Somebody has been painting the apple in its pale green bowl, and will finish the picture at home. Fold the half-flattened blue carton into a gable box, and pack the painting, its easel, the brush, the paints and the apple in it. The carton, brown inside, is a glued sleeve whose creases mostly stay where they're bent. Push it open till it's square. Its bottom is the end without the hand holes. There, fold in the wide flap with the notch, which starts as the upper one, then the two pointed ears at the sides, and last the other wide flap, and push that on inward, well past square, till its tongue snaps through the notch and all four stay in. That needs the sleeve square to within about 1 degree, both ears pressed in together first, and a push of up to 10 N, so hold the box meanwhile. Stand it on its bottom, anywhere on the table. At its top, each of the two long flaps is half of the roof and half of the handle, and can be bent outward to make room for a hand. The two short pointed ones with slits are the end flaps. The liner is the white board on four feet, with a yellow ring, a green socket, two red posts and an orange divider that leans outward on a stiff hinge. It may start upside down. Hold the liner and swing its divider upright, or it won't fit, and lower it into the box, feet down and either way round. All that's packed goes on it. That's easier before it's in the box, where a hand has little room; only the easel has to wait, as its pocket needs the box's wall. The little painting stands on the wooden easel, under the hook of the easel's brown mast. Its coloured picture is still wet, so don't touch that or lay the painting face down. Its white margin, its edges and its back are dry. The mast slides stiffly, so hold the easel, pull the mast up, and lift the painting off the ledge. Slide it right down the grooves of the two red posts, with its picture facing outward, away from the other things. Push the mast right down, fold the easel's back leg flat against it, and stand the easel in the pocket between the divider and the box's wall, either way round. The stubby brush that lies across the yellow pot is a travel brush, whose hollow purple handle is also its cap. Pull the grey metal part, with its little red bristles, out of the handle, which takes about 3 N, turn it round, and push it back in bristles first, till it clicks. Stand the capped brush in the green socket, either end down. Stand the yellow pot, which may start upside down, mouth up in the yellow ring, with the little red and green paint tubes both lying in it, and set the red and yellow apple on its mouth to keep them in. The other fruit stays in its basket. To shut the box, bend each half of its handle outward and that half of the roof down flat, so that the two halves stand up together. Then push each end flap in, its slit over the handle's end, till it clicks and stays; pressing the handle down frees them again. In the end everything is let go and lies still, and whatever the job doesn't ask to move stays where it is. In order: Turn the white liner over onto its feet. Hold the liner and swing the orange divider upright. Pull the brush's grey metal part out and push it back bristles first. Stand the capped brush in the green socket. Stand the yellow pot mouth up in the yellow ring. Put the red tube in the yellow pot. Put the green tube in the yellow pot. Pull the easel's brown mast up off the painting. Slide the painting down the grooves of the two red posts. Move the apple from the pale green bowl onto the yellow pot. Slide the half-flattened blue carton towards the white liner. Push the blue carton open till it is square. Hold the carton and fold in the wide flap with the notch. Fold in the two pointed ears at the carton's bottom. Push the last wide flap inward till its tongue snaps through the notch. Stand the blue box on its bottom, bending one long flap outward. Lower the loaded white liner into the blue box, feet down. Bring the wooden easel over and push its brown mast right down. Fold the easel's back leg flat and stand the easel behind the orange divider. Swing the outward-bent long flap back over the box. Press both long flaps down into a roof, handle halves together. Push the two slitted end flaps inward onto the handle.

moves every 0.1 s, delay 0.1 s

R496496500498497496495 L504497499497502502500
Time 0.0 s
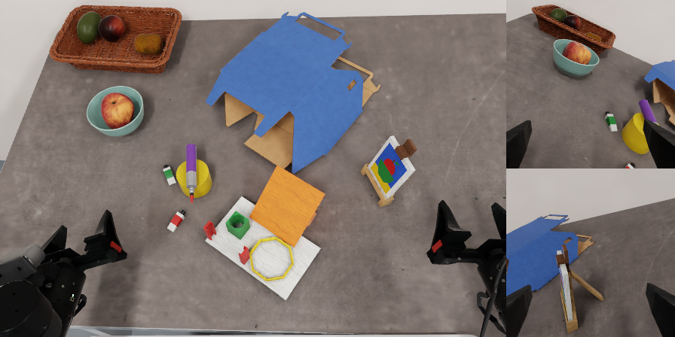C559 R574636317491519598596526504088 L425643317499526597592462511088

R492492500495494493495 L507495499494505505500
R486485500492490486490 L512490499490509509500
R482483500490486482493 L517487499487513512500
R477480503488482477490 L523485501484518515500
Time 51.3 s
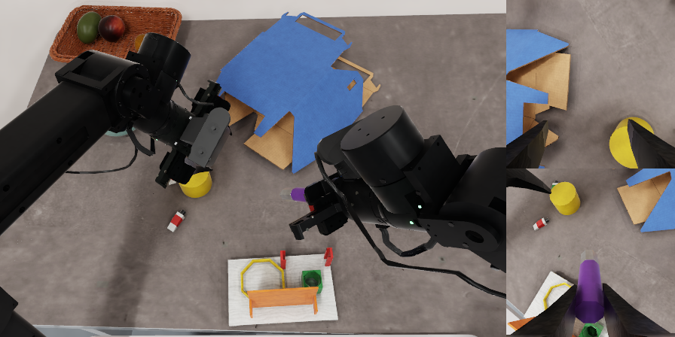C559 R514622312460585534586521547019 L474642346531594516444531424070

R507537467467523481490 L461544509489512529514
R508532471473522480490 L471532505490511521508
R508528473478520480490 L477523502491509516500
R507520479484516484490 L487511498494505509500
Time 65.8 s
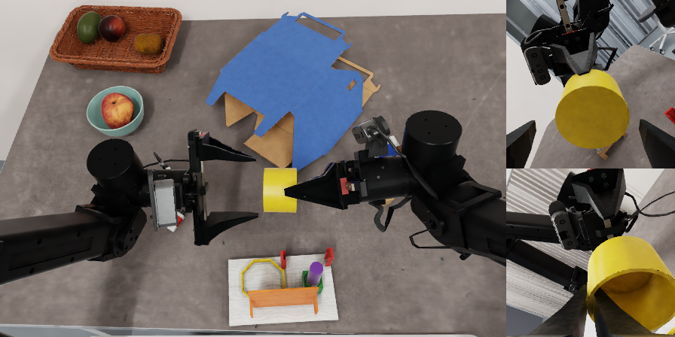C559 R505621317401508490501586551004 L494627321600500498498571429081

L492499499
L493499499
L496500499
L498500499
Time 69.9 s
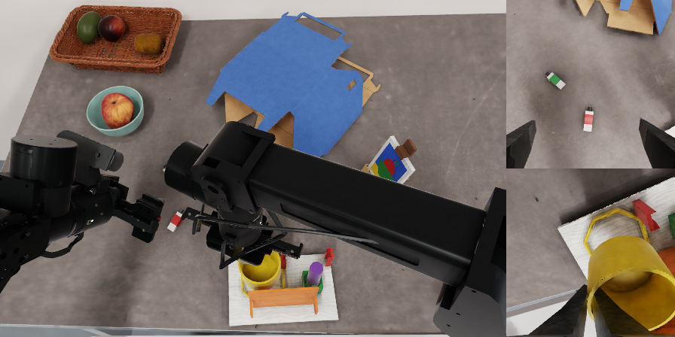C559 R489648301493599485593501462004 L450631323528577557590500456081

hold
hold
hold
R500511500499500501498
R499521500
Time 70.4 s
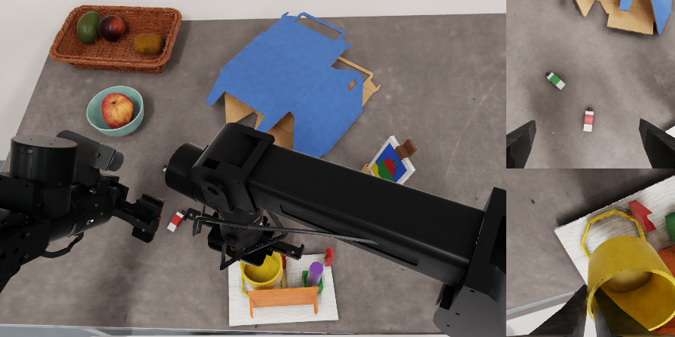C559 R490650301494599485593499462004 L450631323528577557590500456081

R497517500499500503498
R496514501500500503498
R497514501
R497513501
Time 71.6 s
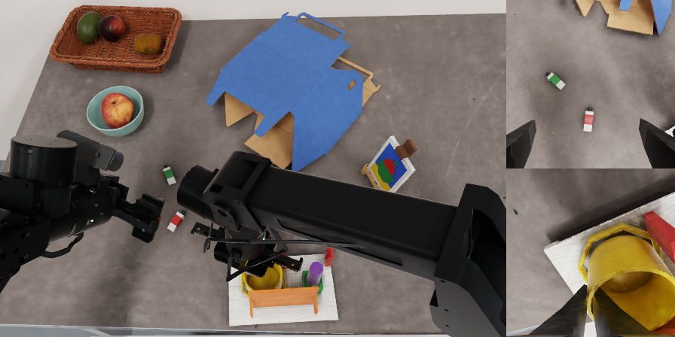C559 R489662301493599485592501462004 L450631323528577557590500456081

R499504500499499501515
R499502500499499501515
R499501500499499501511
hold
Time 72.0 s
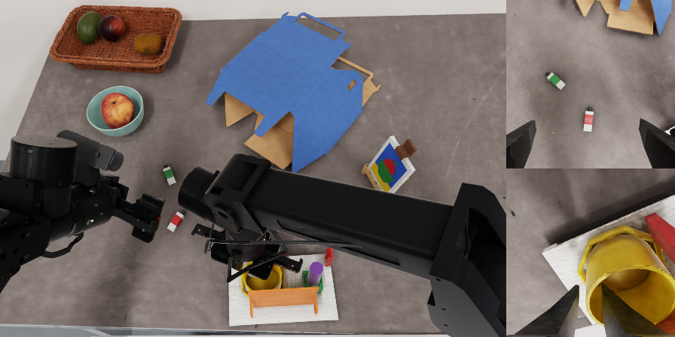C559 R489663301493599485592501462017 L450631323528577557590500456081

hold
hold
hold
hold
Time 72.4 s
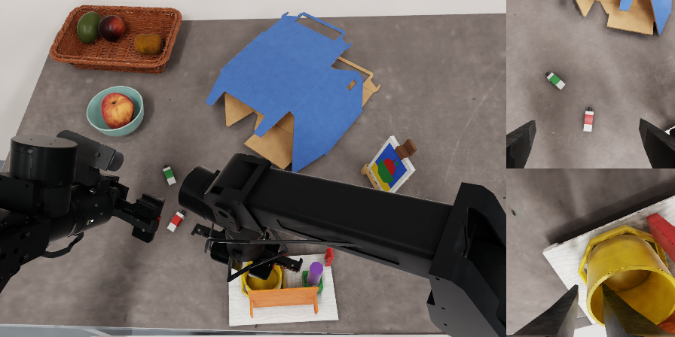C559 R489663301492598484593501462017 L450631323528577557590500456081

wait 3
R500491500
R500482500
R504471500501500501500
R508465500502499501500
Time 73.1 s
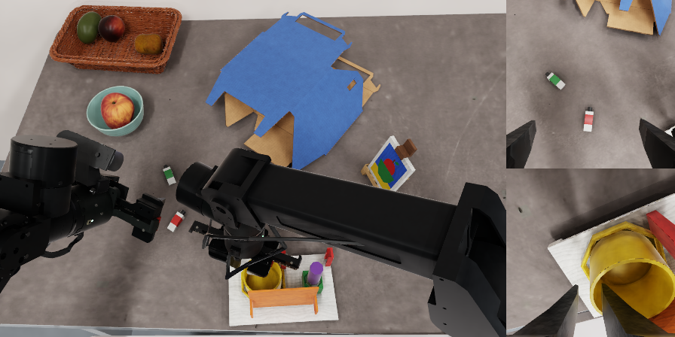C559 R489659301492598484593502463017 L450631323528577557590500456081

R523469505506494505500 L501506503496500502486
R537478510510489509500 L502511505493501504486
R548482516516485511500 L503523507486502507476
R549481518520482513500 L504531507481503510483
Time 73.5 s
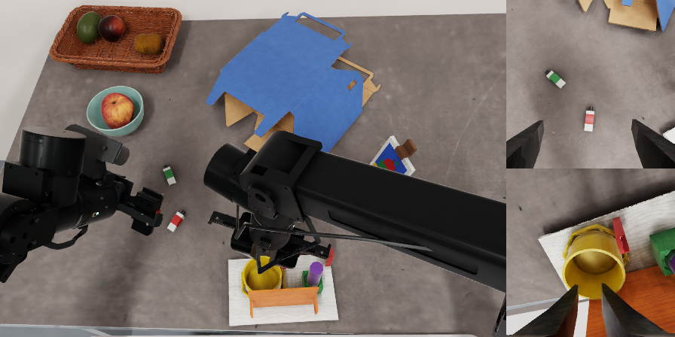C559 R502649303484598492595514473017 L451634326526582550589500455061

R552479519524480511500 L505540507476504513476
R554478521527480508500 L504545506474504515483
R555478521529481504500 L503546503474505516491
R556478521530481501500 L502545500475506516500
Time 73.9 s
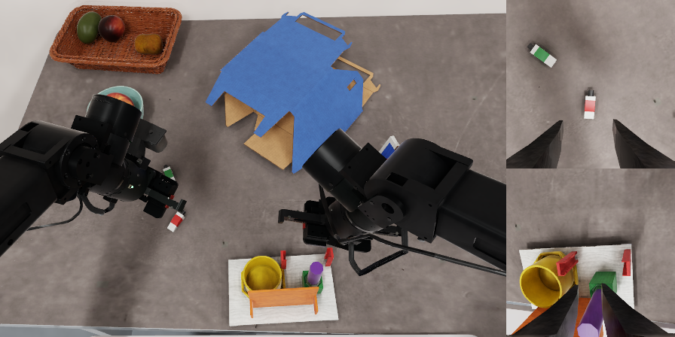C559 R524642309472594516596529501017 L453650330511597521587500451037

R556478521531482496500 L501536496480505512500
R556477520532482493500 L499528494484504510500
R550478518529485490500 L499514494491502506500
R544480516526487489500 L499506494495501503500
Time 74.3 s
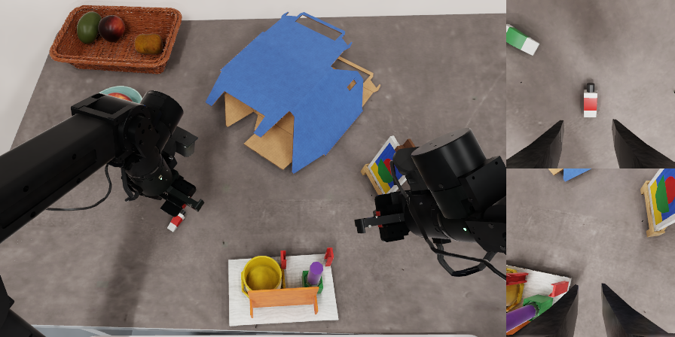C559 R546635316472585544595517527017 L454661331500600502584501446037

R532484513520490490500 L498501494497501501500
R523486510516492492500 L498502495
R510489507510494496500 L498502495497500501500
R502492504506496499500 L499502495
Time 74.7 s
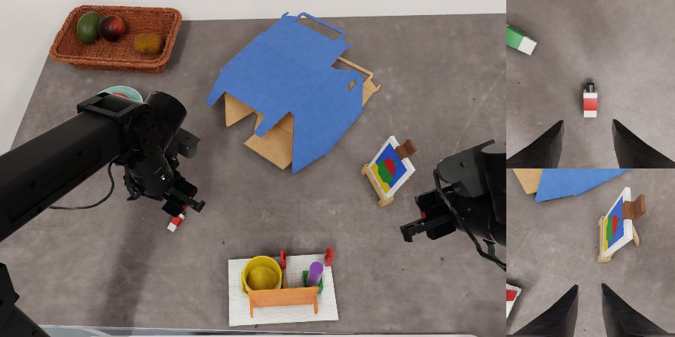C559 R557631319478579556593500537017 L453661330500600501584501446037

R497494503503498501500 L499502496
R497494503503499502500 L500501497
R497494502503499502500
R497493502503499502500
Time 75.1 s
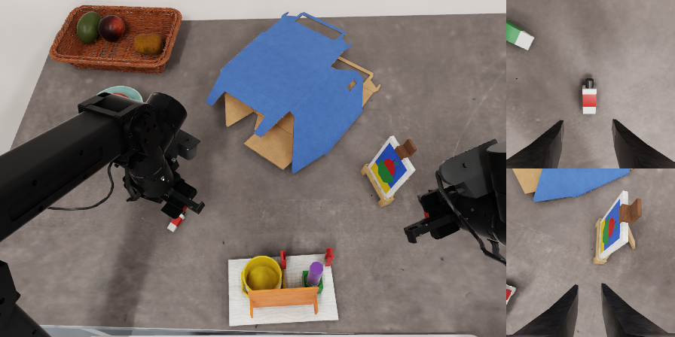C559 R556631319477579557592500538017 L453661330499600500584501446037

R498496502
R499497501
R499498501
hold
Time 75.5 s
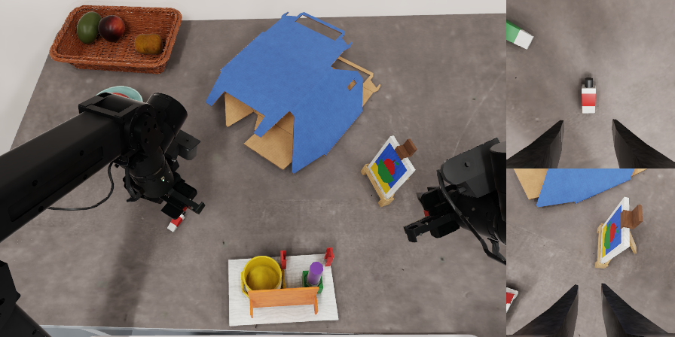C559 R556630320475578558592500539017 L453661329499600499584500446037

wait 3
L500512500
L500522500
L501524501
L502513503
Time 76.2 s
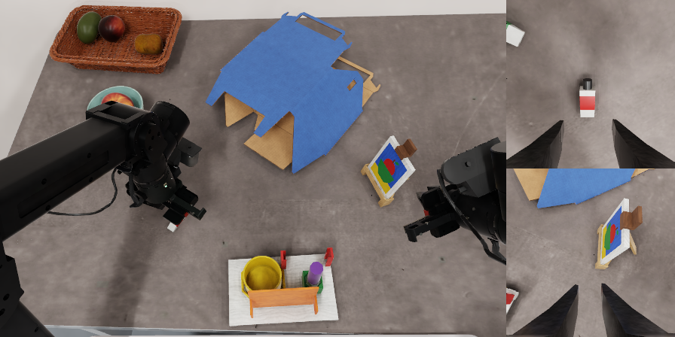C559 R556630320475578558592500539017 L453667328498600498584500446037

L502510504
L501511503
L500512502
L501510502
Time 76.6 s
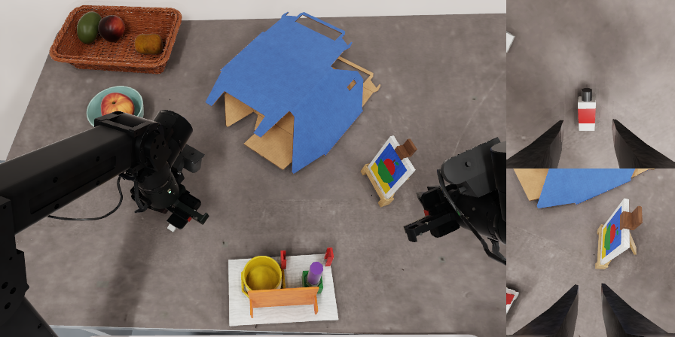C559 R556630320475578558592500539017 L453671328499600498584500446037

L501508503
L501508502
L500508502
L500508502
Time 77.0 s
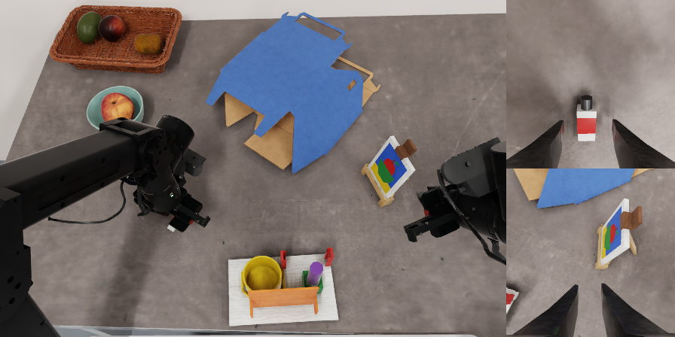C559 R556630320475578558592500539017 L453674329499600498584500446037

L500505502
L500502502501500500470
L500500502501500500470
L500500502501500500483
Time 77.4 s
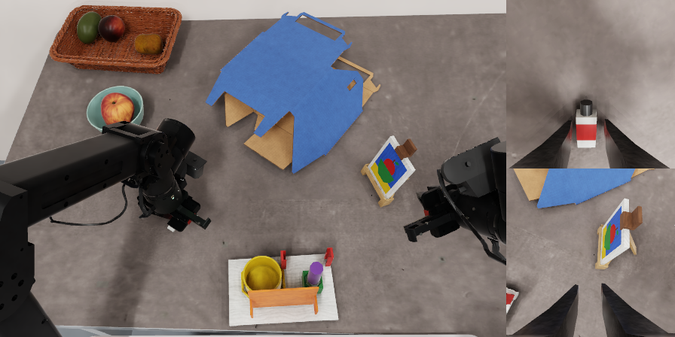C559 R556630320475578558592500539017 L453676329499600499584500446014

L500500502501500500494
L500500502501500500494
L500500502501500500494
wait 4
L500494501
L500488501
L504477496499498500490
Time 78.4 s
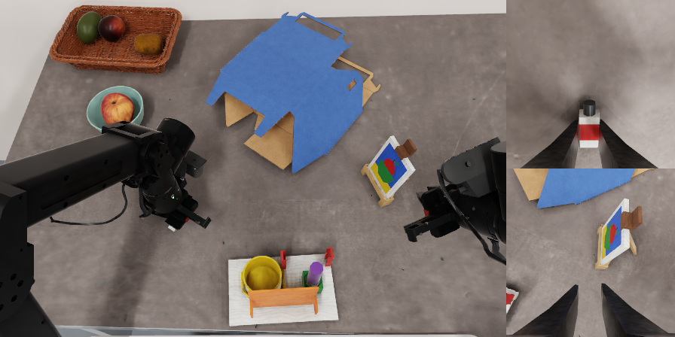C559 R556630320475578558592500539017 L453674330499600500584501446014

L507468491498495500490
L519466479497487499490
L529468470495480499490
L539472462494473499490
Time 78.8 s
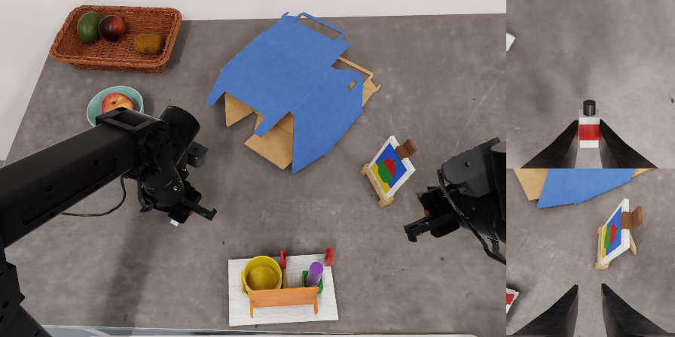C559 R556630320475578558592500539017 L460663325499600500590501457014

L543473459493467499490
L547478456493463500490
L549482455493461501490
L544491458493464503490
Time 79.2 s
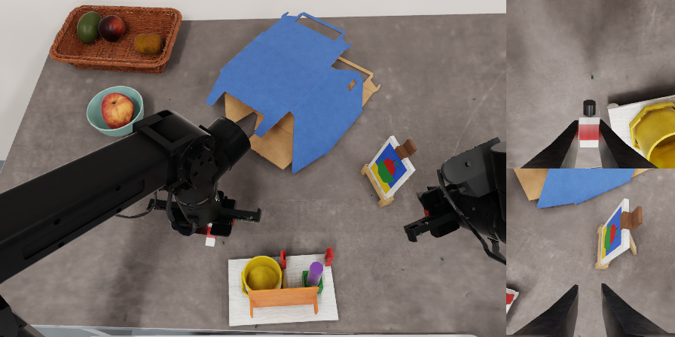C559 R556630320475578558592500539017 L479654311502600495600498495014

L538497463493467504490
L526502472494474504490
L519503479496480503490
L508501488498488503490
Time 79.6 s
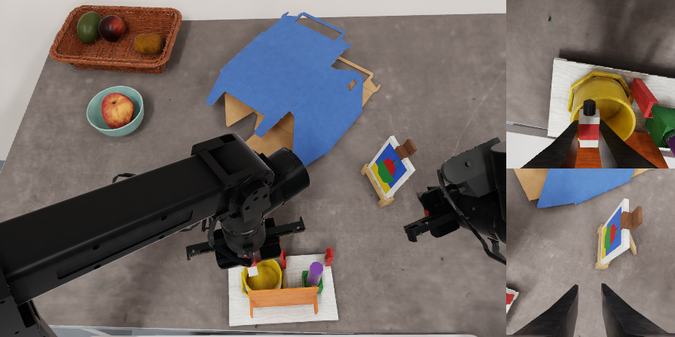C559 R556630320475578558592500539017 L492655300501600490596502527014

L502499494499495502490
L498498498
L497499499
L497499499
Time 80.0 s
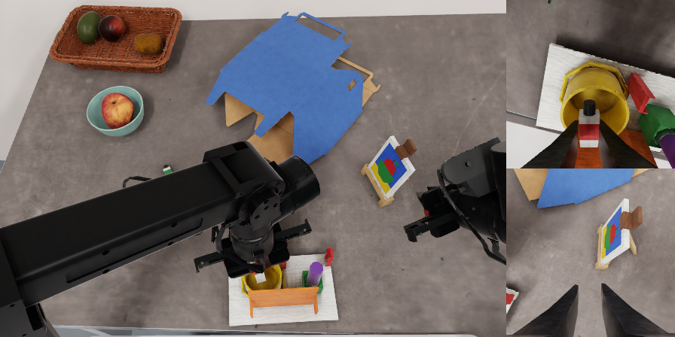C559 R556630320475578558592500539017 L493655299501599490595502531014

L497499499
L497499499
L497499499
hold
hold
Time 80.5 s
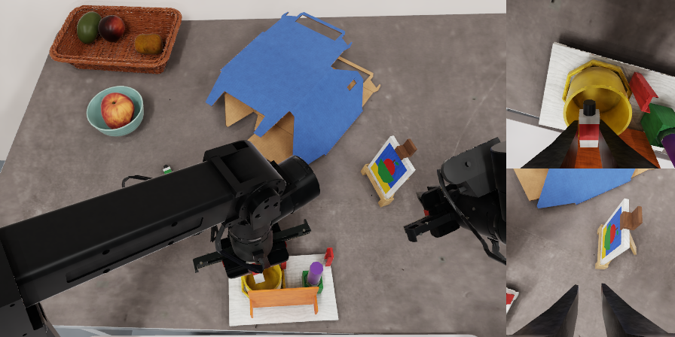C559 R556630320475578558592500539017 L493655299500599489595503531014

hold
hold
L501508499
L502514497
L503516497501499500490
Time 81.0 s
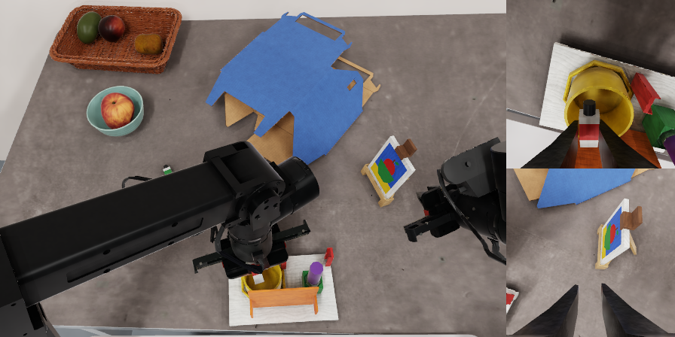C559 R556630320475578558592500539017 L492657298500599489595504532014

L503511498
L502509500
L501509500
L501510499
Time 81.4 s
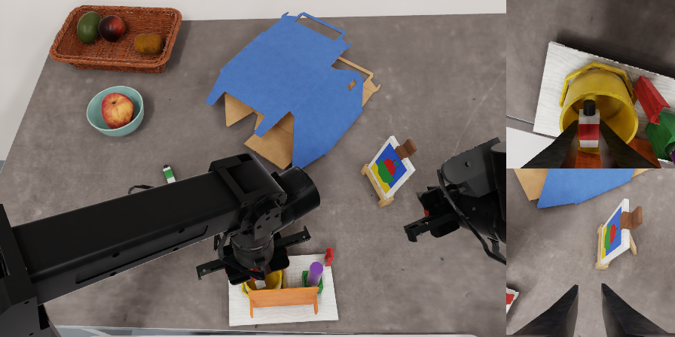C559 R556630320475578558592500539017 L493661298500599490594504533014

L501510499
L501510499
L501509499
L501507500
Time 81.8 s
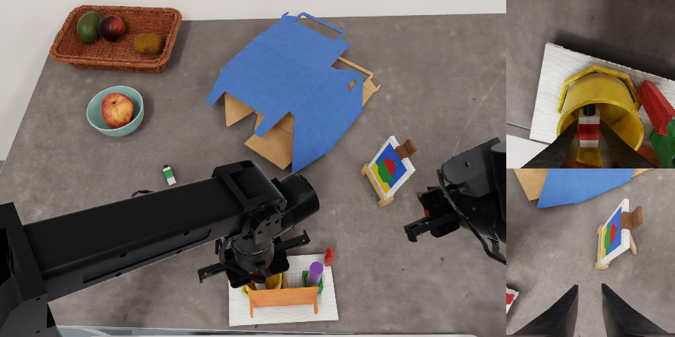C559 R556630320475578558592500539017 L493664297500599490594504533014

L501504500501501500514
L500503500501501500507
L500502500
hold
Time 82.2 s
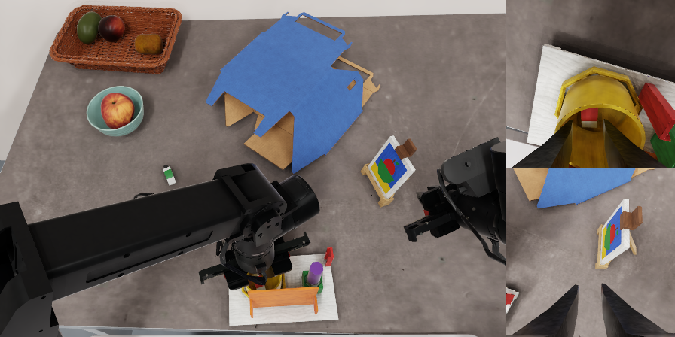C559 R556630320475578558592500539017 L493664297500599490594503533021

hold
hold
hold
hold
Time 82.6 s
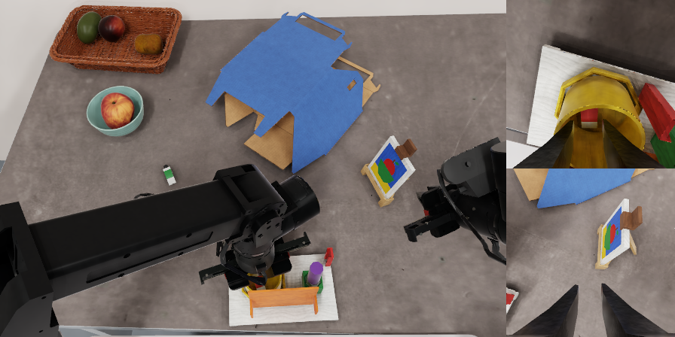C559 R556630320475578558592500539017 L493665297500600490595503532021

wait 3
L500491499
L500482499
L497472503
L494468506
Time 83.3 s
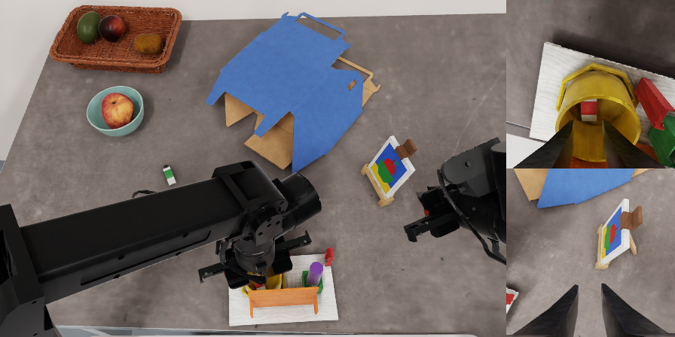C559 R556630320475578558592500539017 L493659298500600491595503531021

L479480523500498501500
L465495538501497500500
L459504547502497500500
L461505548
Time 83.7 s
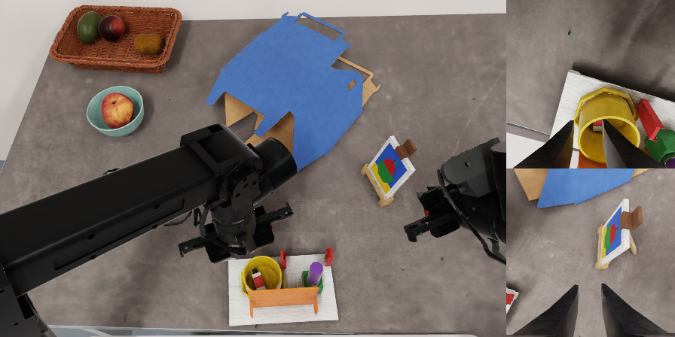C559 R556630320475578558592500539017 L482655310500600492593503536021

L463505548503500499506
L463506549503500500506
L463505550504499500508
L463505550503499500505
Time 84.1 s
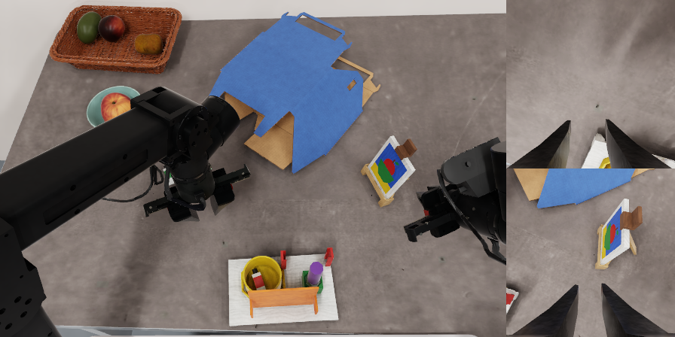C559 R556630320475578558592500539017 L468658328500600494592502539028

L463505549503499500507
L463505549503500500505
L466504544502500501500
L470504538502500501500
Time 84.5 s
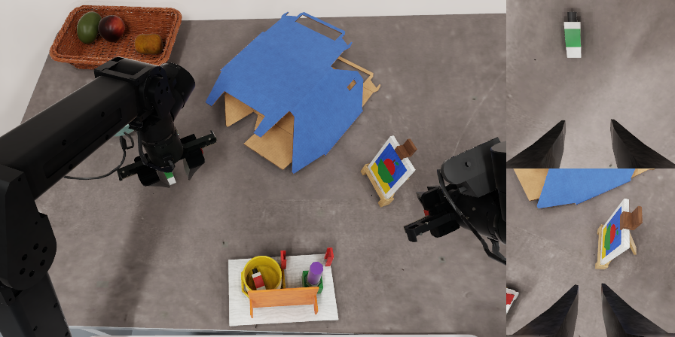C559 R556630320475578558592500539017 L453660347500600498591501541034

L478503527
L483502520500500500500
L492501511
L497500504
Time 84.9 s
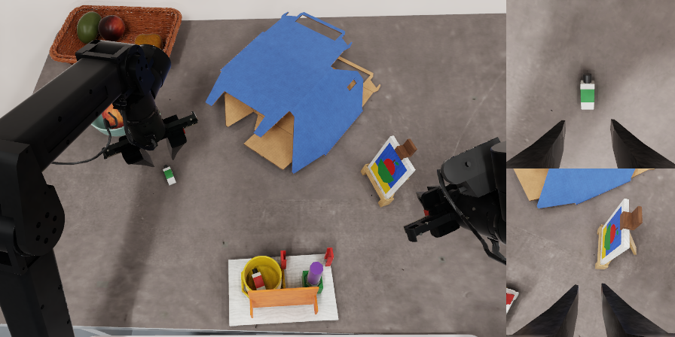C559 R556630320475578558592500539017 L447661355499600499591501541034

hold
hold
hold
hold
hold
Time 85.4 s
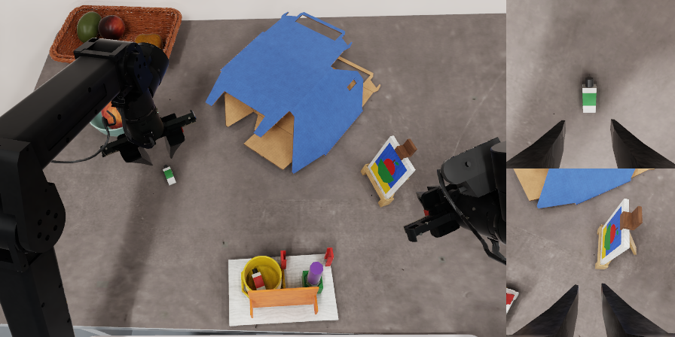C559 R556630320475578558592500539017 L446661355499600499591501541034

hold
L501512500
L501522500
L501526501
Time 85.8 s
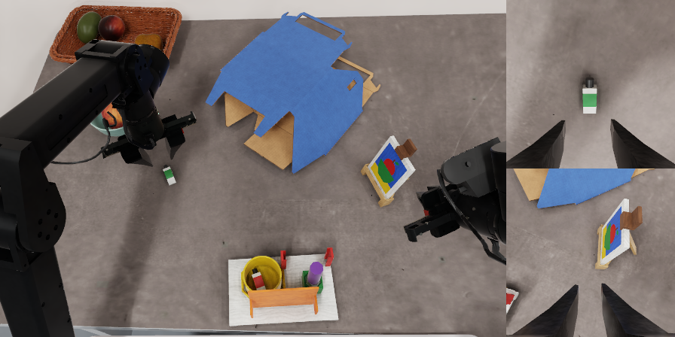C559 R556630320475578558592500539017 L446664354499600498591502541034

L501515502
L501511502
L501512501
L500513501
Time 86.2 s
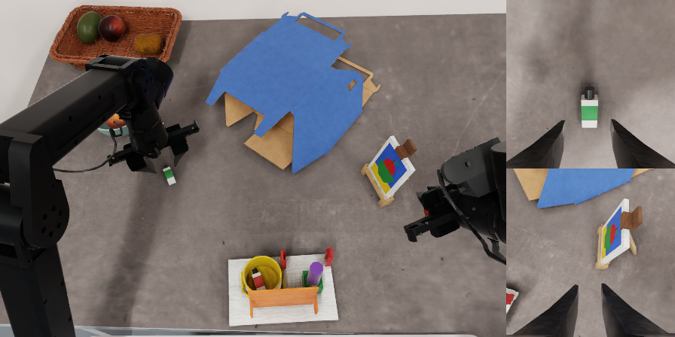C559 R556630320475578558592500539017 L447670355499600498591501541034

L500511501
L501510501
L501509500
L500509500
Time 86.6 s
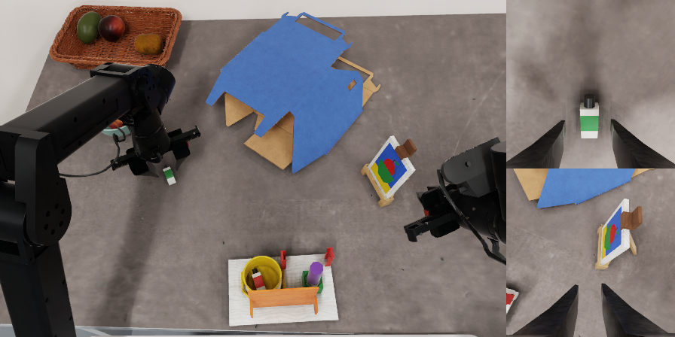C559 R556630320475578558592500539017 L447673355499600498591501541034

L500509500
L500507501
L501504500501500500472
L501502500501500500472
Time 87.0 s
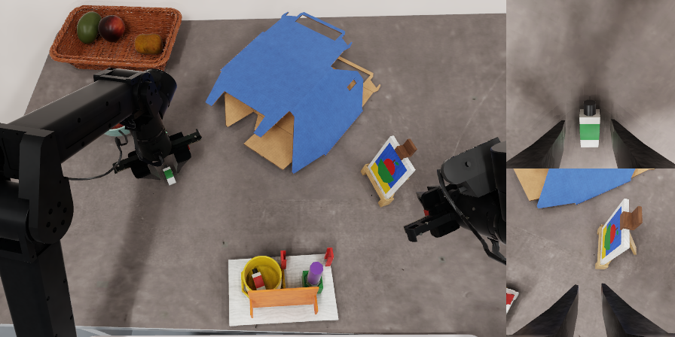C559 R556630320475578558592500539017 L446676355499600498591501541022

L500500500500500500485
L501499501501500500494
L501499500501500500494
L500500500500500500493
